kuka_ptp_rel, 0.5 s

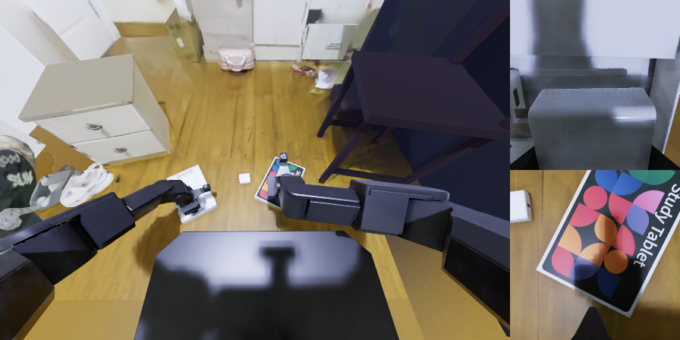R joints -35 20 85 -101 -63 -80 38, 471 -67 208, 43 1 -90, 0 -100 -1, 0. L joints 24 -35 -60 57 27 -29 -45, 446 303 46, 0 0 -100, -85 -52 0, 55. Torso joints 330. Base. Camera 217 26 761, 50 0 -86, 0 -100 0

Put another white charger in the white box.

L: PTP_REL {A1 0.29, A2 1.78, A3 -0.86, A4 -4.16, A5 -1.57, A6 -0.24, A7 2.89}
L: GRIP(44.2)
